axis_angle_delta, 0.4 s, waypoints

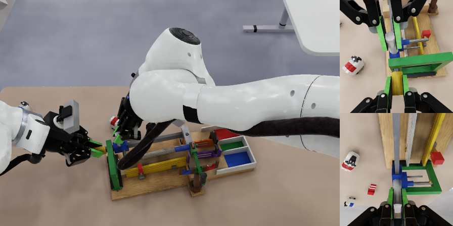R 473 173 122, -11 48 -87, -98 -22 0, 17. L 459 238 81, 14 -69 -71, -98 -20 1, 22. Camera -13 47 836, 62 -1 -79, -2 -100 0

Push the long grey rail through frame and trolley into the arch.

right position: 0.0 0.1 0.0; rotation: 0.70 -0.05 -0.71 0.8; gripper: 0.0
left position: 0.2 -0.6 -0.2; rotation: -0.01 0.36 -0.93 0.2; gripper: 0.0
